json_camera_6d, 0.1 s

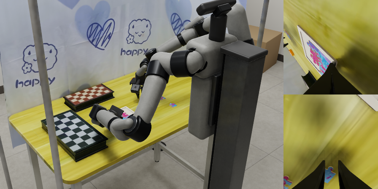R -7 11 1899, -1 88 47, -96 -14 24, 19. L -107 126 1734, 29 23 93, -46 88 -7, 0. Camera 969, 0 -87 -49
{"right": {"position": [-0.007, 0.011, 1.899], "rotation": [-0.279, 0.450, -0.848, -0.960, -0.144, 0.240], "gripper": 0.019}, "left": {"position": [-0.107, 0.126, 1.734], "rotation": [0.837, 0.410, -0.363, -0.464, 0.883, -0.072], "gripper": 0.000}}

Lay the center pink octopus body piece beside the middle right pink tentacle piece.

{"right": {"position": [-0.022, 0.017, 1.884], "rotation": [0.004, 0.475, -0.880, -1.000, 0.001, -0.004], "gripper": 0.020}, "left": {"position": [-0.101, 0.149, 1.733], "rotation": [0.838, 0.386, -0.386, -0.460, 0.880, -0.116], "gripper": 0.000}}
